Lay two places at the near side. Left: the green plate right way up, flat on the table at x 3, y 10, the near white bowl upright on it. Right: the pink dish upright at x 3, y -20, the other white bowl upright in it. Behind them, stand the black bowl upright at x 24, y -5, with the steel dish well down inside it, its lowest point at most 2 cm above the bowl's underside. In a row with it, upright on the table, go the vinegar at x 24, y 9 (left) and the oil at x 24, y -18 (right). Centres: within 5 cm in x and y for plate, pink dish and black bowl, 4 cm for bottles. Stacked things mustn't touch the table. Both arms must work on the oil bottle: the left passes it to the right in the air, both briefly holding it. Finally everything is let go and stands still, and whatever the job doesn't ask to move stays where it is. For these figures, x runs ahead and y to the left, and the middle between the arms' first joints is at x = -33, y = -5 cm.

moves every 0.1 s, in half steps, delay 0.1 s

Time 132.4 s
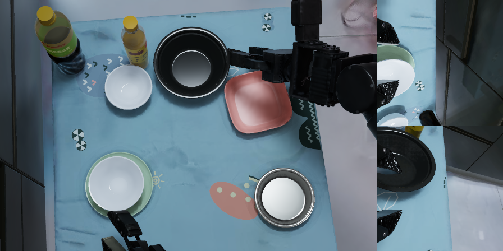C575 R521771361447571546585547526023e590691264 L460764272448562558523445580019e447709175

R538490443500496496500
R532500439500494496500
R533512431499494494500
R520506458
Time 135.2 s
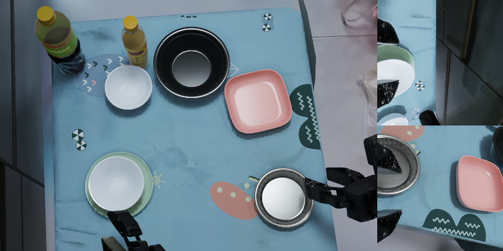C575 R559776296454580538587531539023e632670223 L460764272448562558523445580019e447709175

R505500490500498498500
R505500488
R507502487
R507502491
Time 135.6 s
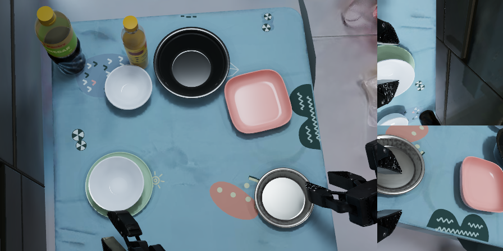C575 R560776294454581538587530540023e633668223 L460764272448562558523445580019e447709175

R504502496
hold
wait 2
R492518503
R485536507
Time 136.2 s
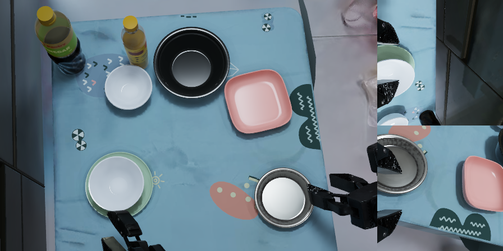C575 R560777294455581538587530540023e633669222 L460764272448562558523445580019e447709175

R483540504
R489534505
R494518503498500500477
R498506502498500500477
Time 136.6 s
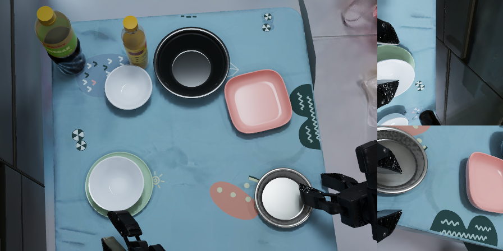C575 R558783295455581538587530540021e630676222 L460764272448562558523445580019e447709175

R500500502500500500483
R500500500500500500493
R498500500500500500493
R498500500500500500493
R500480500
R500458500
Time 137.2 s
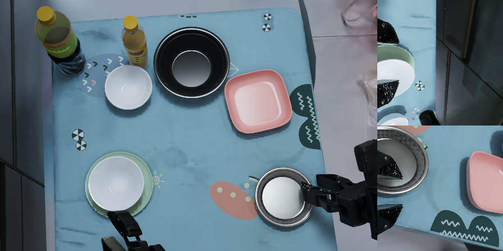C575 R558783295455581537587530540008e630675222 L460764272448562558523445580019e447709175

R502442502
R500438502
R498462502
R498486502
